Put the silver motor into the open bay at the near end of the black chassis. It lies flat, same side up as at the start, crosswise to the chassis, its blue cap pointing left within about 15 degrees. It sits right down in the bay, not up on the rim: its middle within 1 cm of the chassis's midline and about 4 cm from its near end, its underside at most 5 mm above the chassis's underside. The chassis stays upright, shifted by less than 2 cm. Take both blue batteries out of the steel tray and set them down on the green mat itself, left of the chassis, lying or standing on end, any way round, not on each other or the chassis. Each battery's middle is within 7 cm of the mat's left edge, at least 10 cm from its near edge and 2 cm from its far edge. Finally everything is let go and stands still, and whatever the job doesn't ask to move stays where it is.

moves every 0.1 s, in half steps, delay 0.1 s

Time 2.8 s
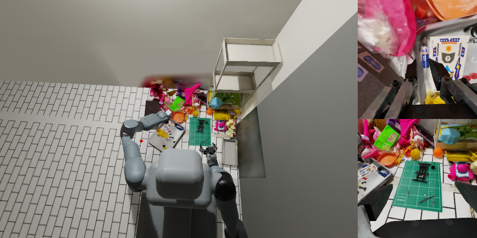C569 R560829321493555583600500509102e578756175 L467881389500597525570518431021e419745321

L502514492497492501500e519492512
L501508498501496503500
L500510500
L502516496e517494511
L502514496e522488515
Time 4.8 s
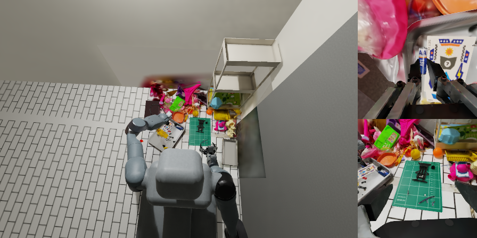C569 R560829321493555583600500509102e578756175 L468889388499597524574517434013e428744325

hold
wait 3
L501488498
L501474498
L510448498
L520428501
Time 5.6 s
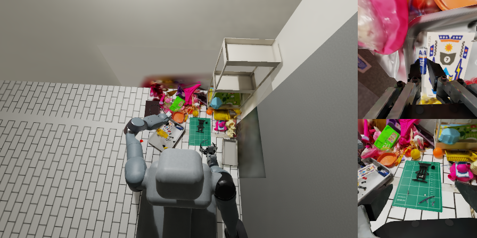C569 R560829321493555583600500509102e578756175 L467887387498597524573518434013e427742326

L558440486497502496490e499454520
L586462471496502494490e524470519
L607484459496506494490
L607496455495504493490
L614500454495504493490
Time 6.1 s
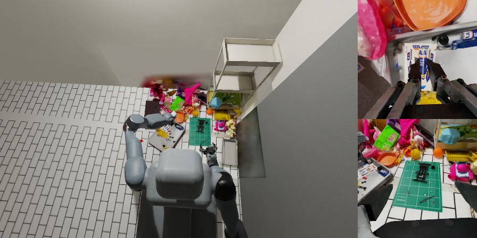C569 R560829321493555583600500509102e578756175 L482877381501598522573514433013e429736329

L615500452495504493490
L615500452495502493490
L614498454495502493490
L613498456496502494490
L611500457496502496490
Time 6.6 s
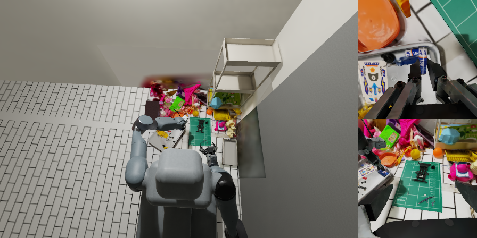C569 R560829321493555583600500509102e578756175 L510878368506598517572507431013e442742329

L605506458494502495490
L601510463496502494490
L570530476
L549548482499500497490
L521548495
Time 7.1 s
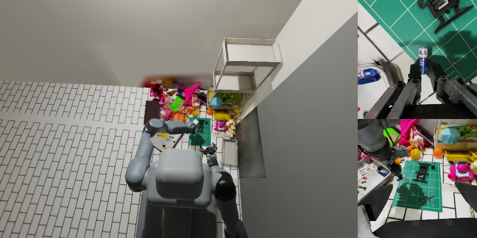C569 R560829321493555583600500509102e578756175 L533883359510598514570503429013e456749326

L509540495
L507522499
L508512497
L508502502
L506500501
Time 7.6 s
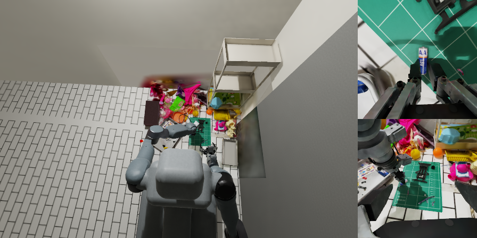C569 R560829321493555583600500509102e578756175 L534890358509599514570503429013e458761317

L506500501499498497514
L506500501499498497512
L504500500499500497510
L505498503
L503498504
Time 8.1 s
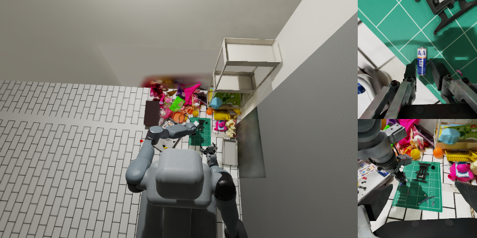C569 R560829321493555583600500509102e578756175 L535890358511599513571502430024e458762317

L501498503
hold
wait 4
L500490500
L500478500
R499502502 L488458501
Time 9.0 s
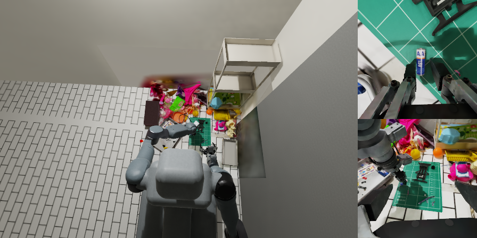C569 R560829321493555583600500509102e578756176 L535889358511599513571501429024e456761318

R496502503e523500507 L480444499502498501500e456462530
R485512513496494496500e531516524 L457440497504494497500e429456532
R472522524490488493500 L434444494506496496500
R455534542483482489460 L402460487506492496500
R441542556478476485460 L398466481507490495500
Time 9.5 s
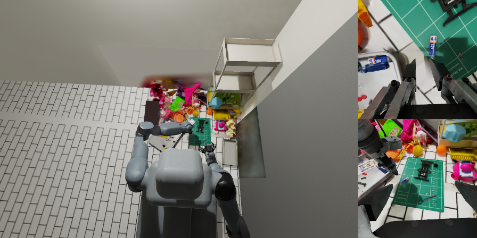C569 R557833324491560579599497514097e583761182 L523876359511598517575503433024e439753322

R433544567479472483460 L395466477505490494500e385456492
R430550570478470482460 L393466481505490494500e391450486
R430554570475470483460 L390466484507490495500
R429554572476470481470 L389470481506490496500
R446572565470466470485e680420877 L390470479506490496500
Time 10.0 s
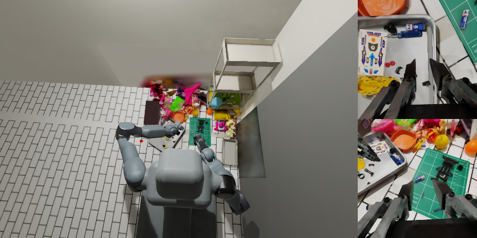C569 R537842340481574564593493536029e596775217 L495868356514596525581503442024e410744317

R460590567465462463495e597400878 L391468482507490495500
R477592578465462458500e520386856 L389470481507490495500
R481586593468464457500e459374828 L389470481507488495500
R473578605473464460500e403372791 L391470482507488495500
R464564609477464466500e360378743 L388470483506488496500
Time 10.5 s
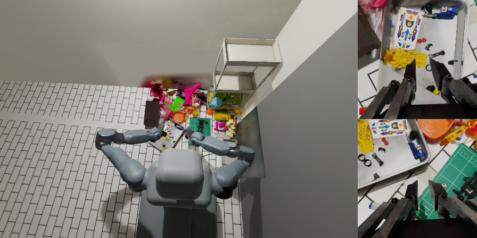C569 R518859352480591535577492563020e608761284 L466860353515593533587503451024e386733302

R472554602485474472500 L399474483504490496500e435466414
R472560580487482480500 L409476486504490496500e446470415
R473558556491490487500 L436484489504492497500
R481548551496494489500e398492534 L461490494
R494534535e431492522 L487496496
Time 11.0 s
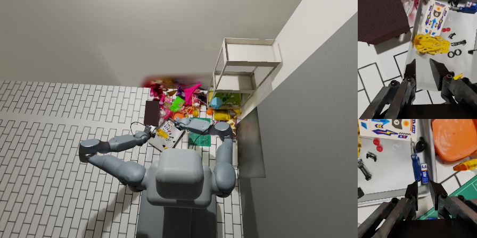C569 R506873369490598519562491578020e577746318 L444854350515591539591503458024e373725284

R497520525 L492498498
R505510513
R498504504
R496502498
hold
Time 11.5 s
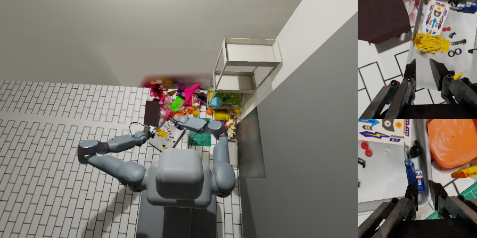C569 R506877373492598519561490578020e568745321 L443854350515591539591502458024e372724283

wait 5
R498502499
R498506499500496500500
R498510499
R499514502500496500500
R499512502e483490507
R502512501e483490507
R504510504
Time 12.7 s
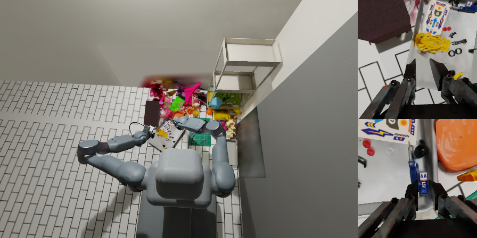C569 R504880373491598518559491580020e565746321 L443854350515591539591503458024e372724283

R504508504
R502512501
R500514500
R500512500
R502512501
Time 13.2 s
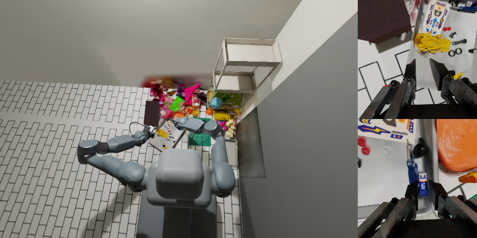C569 R505883373491598518559490580020e563746321 L443854350515591539591503458024e372724283

R501512503
R502512501
R502508501
R502508501
R501506503
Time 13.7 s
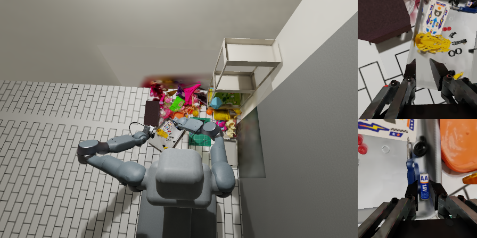C569 R505885373491598518559490580019e561748320 L443854350515591539591503458024e372724283

R503502504
R503500504500500500481
R504500502500500500481
R504498502502500501488
R502498501502500501488
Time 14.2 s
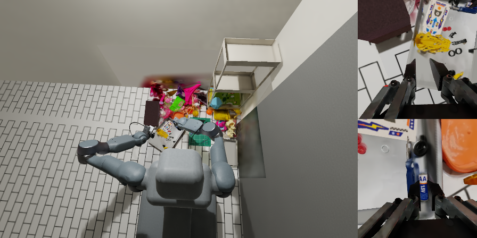C569 R504886373491598518559490580013e560749320 L443854350515591539591503458024e372724283

R504500500500500500488e496494503
R505500503e496494504
R503500504
R496500500
R496500500
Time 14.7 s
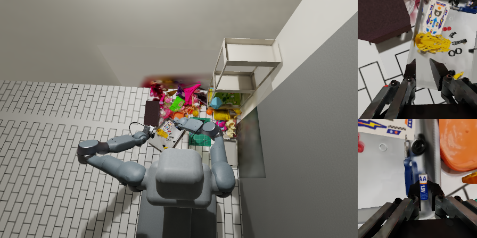C569 R505886373491598519559490580013e561748320 L443854350515591539591503458024e372724283

hold
hold
hold
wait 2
R500488500
R500476500
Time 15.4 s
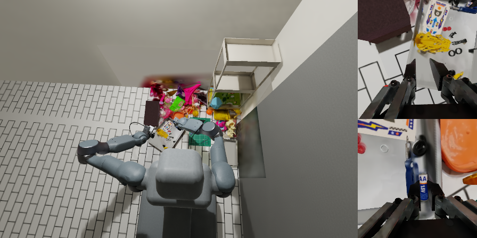C569 R505886373491598519559490580013e561747320 L443854350515591539591503458024e372724283

R507452499
R515436501
R539444502496498503490
R560464496493498505490
R597488499492500503490
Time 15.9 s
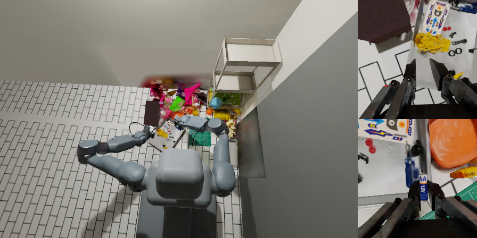C569 R509874373489598517558492581013e569739323 L443854350515591539591503458024e372724283

R610500499491500505490
R606514499493498505490
R600522500494500504490
R569538501
R548552502
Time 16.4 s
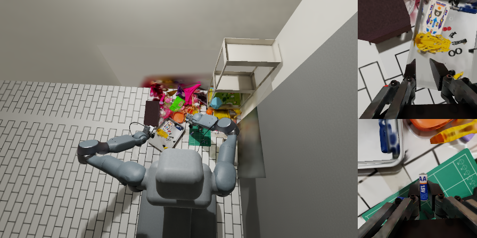C569 R531876373484598511557500582013e582735321 L443854350515591539591503458024e372724283

R524548496
R508536497
R502520501
R504512502
R503506499
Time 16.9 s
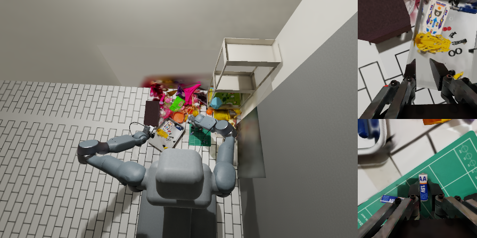C569 R536885373485598510558500582013e580741320 L443854350515591539591503458024e372724283

hold
R501502498500498500514
R501502498500498500513
R501502498498500499511
hold
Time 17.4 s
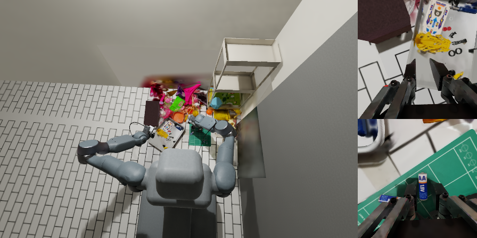C569 R536885373485598510557500582023e580741320 L443854350515591539591503458024e372724283

hold
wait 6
R500490500
R500478500
R495458493502496501500
R495444488501492498500
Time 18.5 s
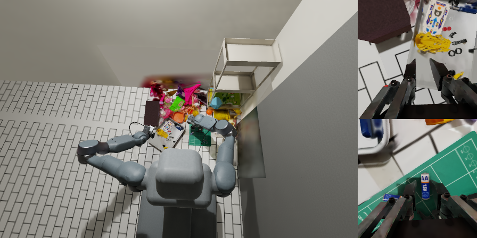C569 R536883372485598510557500583025e580739320 L443854350515591539591503458024e372724283

R473448460499476497517
R457456438500464496517
R448476407497454492512
R442486396498446490500
R432488390497442492500
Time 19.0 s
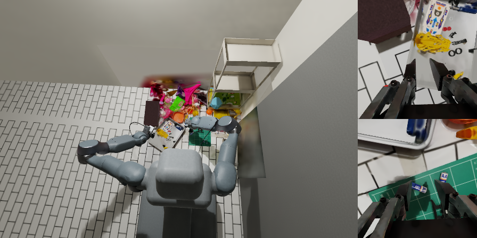C569 R528873360489599506532498595041e581728324 L443854350515591539591503458024e372724283

R432488390495442491500
R436488395496442489500
R434488394498442490500
R441498397497450492500e445508507
R445508404497456492500e451524500
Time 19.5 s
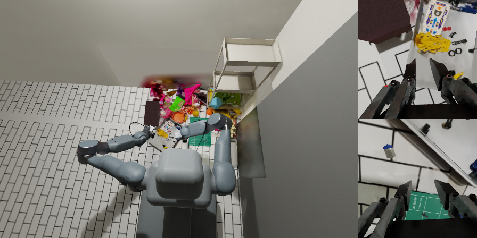C569 R511871334496600501481498598041e567724328 L443854350515591539591503458024e372724283

R454522422498472495500
R456528436498482499500
R477526464500492500500
R485520481
R491510496
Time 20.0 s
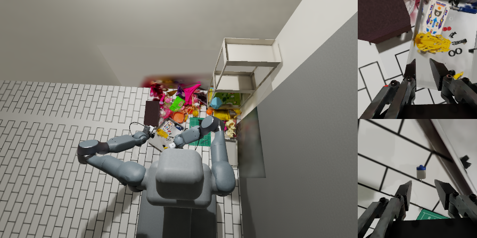C569 R503877318500600499462501593041e559731327 L443854350515591539591503458024e372724283

R494502499
R496498503
R496498503
R496498503
R496498503
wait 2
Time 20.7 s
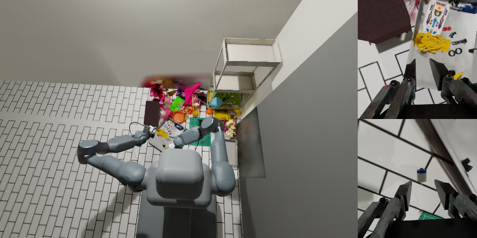C569 R502878318500600500462500593041e559733326 L443854350515591539591503458024e372724283

hold
R500504500
R500508500
R501512498
R499516497500502500500
R499514497
R499514497
R500514500
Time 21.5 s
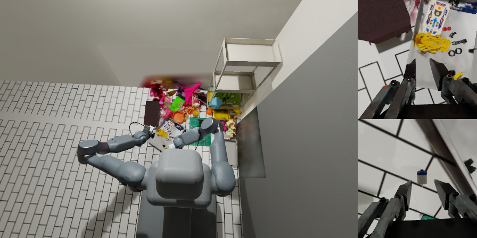C569 R502880318500600500463500593041e559736325 L443854350515591539591503458024e372724283

R499512497e509520491
R499512497e511520492
R502516496
R504514500
R504512500
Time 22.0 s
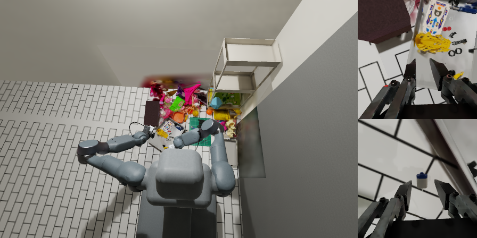C569 R502883318499600500463500593041e559739324 L443854350515591539591503458024e372724283

R503512499
R504508497
R502504496
R499502497498500499460
R499502497498500499460
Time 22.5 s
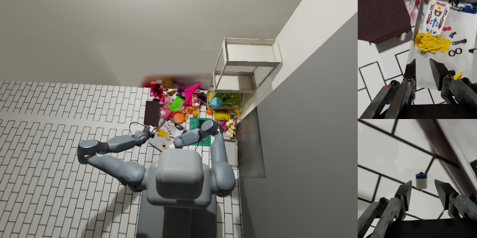C569 R502885318500600500463500593036e559741324 L443854350515591539591503458024e372724283

R499502497500500500470e506506496
R502500496500500500482e508506497
R503500495497502501482
R504502497498502499482
hold
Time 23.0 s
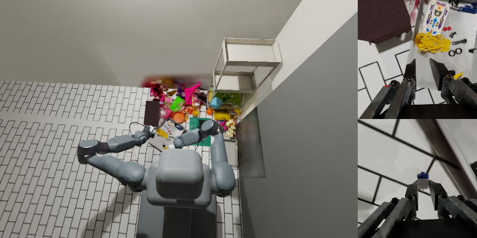C569 R502885317499600500463500593019e560741323 L443854350515591539591503458024e372724283

hold
hold
hold
R504492502
R504482502
R514470516500504500490
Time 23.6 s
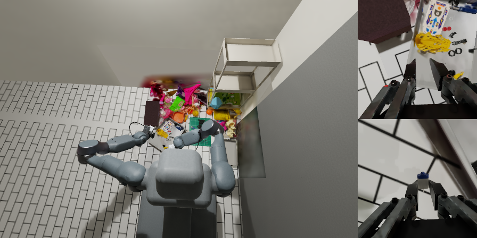C569 R502884317500600499464501593019e561740323 L443854350515591539591503458024e372724283

R522460529499508502490
R545464549502514501490
R557468561502518501490
R569478572500524500490
R576484582501526503490
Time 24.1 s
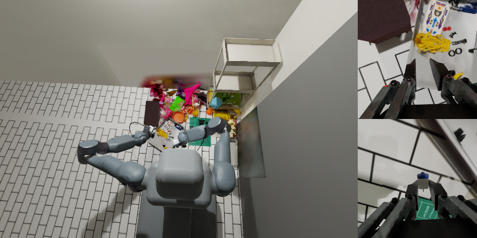C569 R513877327500600499474501597019e570733325 L443854350515591539591503458024e372724283

R579488588502528501490
R582488587503528499490
R576486589502526501490
R582486587502528501490
R582488592503528499490
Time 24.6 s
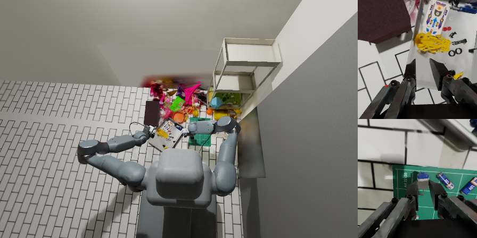C569 R533875346499600499498501600019e582729323 L443854350515591539591503458024e372724283

R579488588503528499490
R573496583502522501490
R569506577502518501490
R556518559503512499490
R541524543501508498490
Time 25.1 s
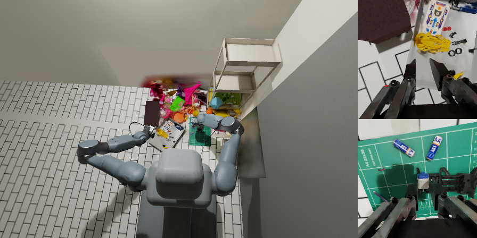C569 R551874365499600499517501599019e587729322 L443854350515591539591503458024e372724283

R521520526
R508514520
R502508510
R498502504
R493500501
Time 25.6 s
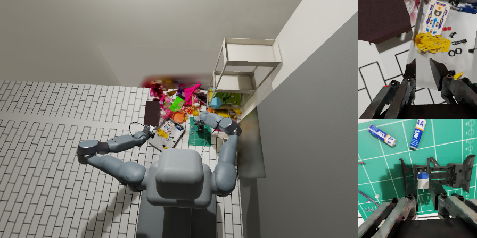C569 R557878370500600499520501598019e585733321 L443854350515591539591503458024e372724283

R493498501
R493498501
R493498501
R493500501
R495500502
R499500502
hold
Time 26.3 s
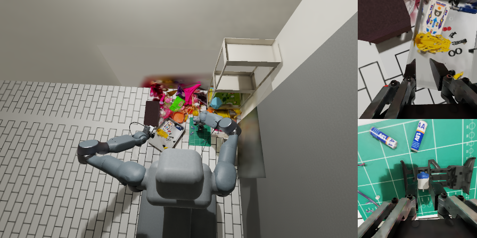C569 R556878370499600499519501598019e584733321 L443854350515591539591503458024e372724283

hold
R503504499
R504508497500498500490
R502512496
R500516496
R499514497
R501514498
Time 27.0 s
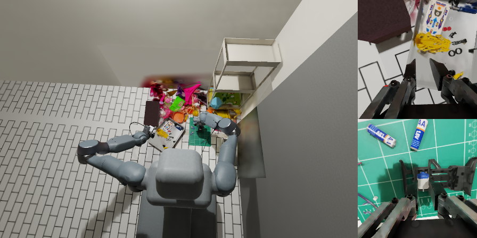C569 R556880370499600500519500598019e583735321 L443854350515591539591503458024e372724283

R500514500
R500510500
R501508498
R500506500
R499506497
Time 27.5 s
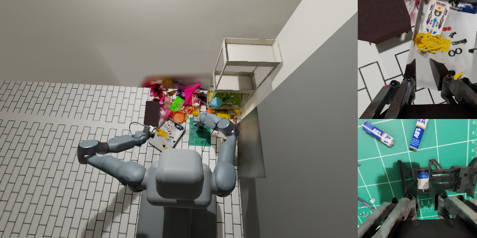C569 R556883370500600500519500598019e582737321 L443854350515591539591503458024e372724283

R498504499
R498502499500500500514
R498500499500500500507
R499500497500500500505
hold
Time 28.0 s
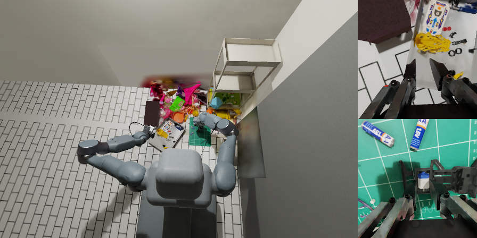C569 R556883370500600499519501598024e582737321 L443854350515591539591503458024e372724283

hold
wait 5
R500496500
R500490500
R501470498
R504452500
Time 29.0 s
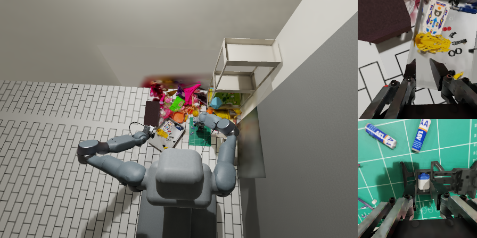C569 R556882369499600499518501598024e583735321 L443854350515591539591503458024e372724283

R504432497502500501540
R499420488500500500540
R495434487499500502535
R491452491499500502516
R499478493500500500506
